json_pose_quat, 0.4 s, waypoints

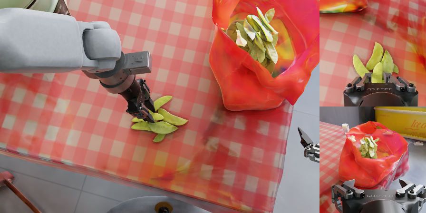R 300 -338 177, 79 22 -58, 26 -96 -1, 102. L 353 31 26, -24 -38 -90, -97 7 23, 30. Camera 96 14 1021, 27 0 -96, 0 -100 0
{"right": {"position": [0.300, -0.338, 0.177], "rotation": [0.067, -0.880, -0.115, -0.456], "gripper": 0.102}, "left": {"position": [0.353, 0.031, 0.026], "rotation": [0.222, 0.681, -0.696, 0.053], "gripper": 0.030}}

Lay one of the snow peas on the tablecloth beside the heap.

{"left": {"position": [0.351, 0.031, 0.029], "rotation": [0.223, 0.681, -0.695, 0.052], "gripper": 0.025}}
